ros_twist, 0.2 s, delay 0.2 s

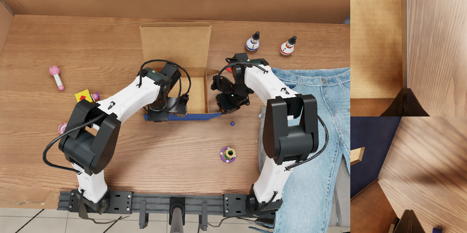R 321 -153 47, -16 26 -95, 46 -83 -31, 0. L 296 74 59, -2 1 -100, -100 -3 2, 2. Camera -8 6 910, 33 1 -94, 3 -100 0

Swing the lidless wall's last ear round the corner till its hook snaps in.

right_twist: {linear: {x: -0.067, y: -0.005, z: 0.011}, angular: {x: 0.00, y: 0.02, z: -0.68}}
right_gripper: {position: 0.000}
left_twist: {linear: {x: 0.000, y: 0.000, z: 0.000}, angular: {x: 0.00, y: 0.00, z: 0.00}}
left_gripper: {position: 0.000}
